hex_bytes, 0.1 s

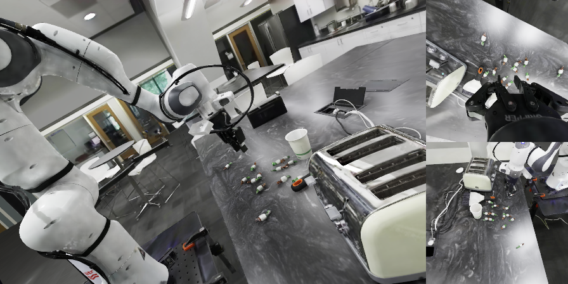R -51 308 705, 12 99 0, -55 6 84, 42. Camera 512, -17 31 93, 88 47 0

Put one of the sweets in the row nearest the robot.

7D085889C7E581A776862
